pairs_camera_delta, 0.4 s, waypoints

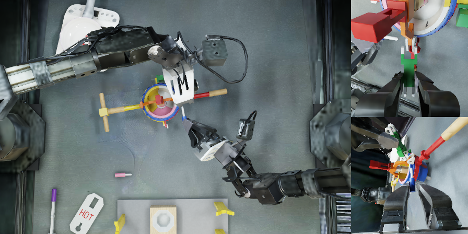R 31 14 764, -64 -70 32, 48 -3 88, 10. L 38 -70 724, 41 29 87, -16 -91 38, 13. Camera 849, 0 -7 -100

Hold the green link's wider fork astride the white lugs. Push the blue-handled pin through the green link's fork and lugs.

R: position x=+1 y=+0 z=+0 rotation rx=-0.2 ry=-0.1 rz=+0.0 grip=-10 | L: position x=-1 y=+0 z=+5 rotation rx=-0.1 ry=-0.2 rz=-0.2 grip=-12
